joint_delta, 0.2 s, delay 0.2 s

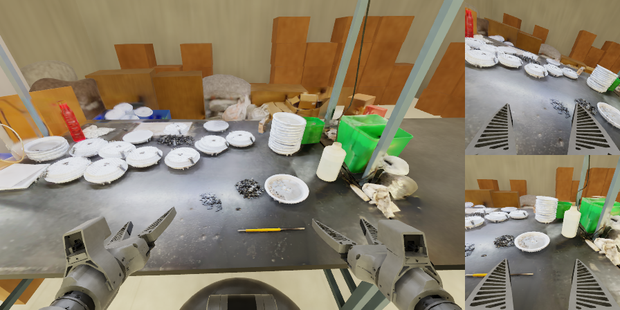R joints -143 4 9 -166 5 -26 7, 208 -259 158, 92 1 -39, 1 -100 0, 119. L joints 140 -17 -9 -167 -16 32 -12, 217 247 171, 93 -3 -36, 9 -94 32, 119. Base. Camera -119 25 586, 84 0 -54, 0 -100 -1

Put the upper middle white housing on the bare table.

B520500500
